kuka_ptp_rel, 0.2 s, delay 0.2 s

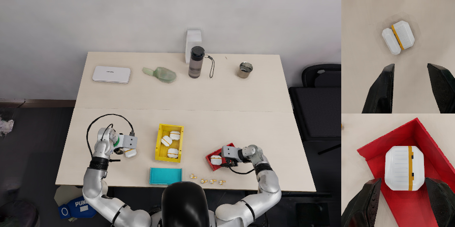R joints -55 -74 73 32 47 -21 68, 251 -212 24, 1 66 -75, 99 -11 -8, 49. L joints -80 71 -58 23 -4 5 -91, 310 235 114, -2 -13 -99, -99 14 0, 37. Camera 49 33 998, 43 -2 -90, -6 -100 -1

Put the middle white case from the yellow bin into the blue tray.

R: PTP_REL {A1 -5.74, A2 -6.70, A3 -0.07, A4 -11.31, A5 -0.46, A6 10.19, A7 -1.13}
R: GRIP(47.7)
L: PTP_REL {A1 -3.11, A2 -5.54, A3 -1.47, A4 -3.46, A5 2.27, A6 10.41, A7 0.41}
L: GRIP(37.3)
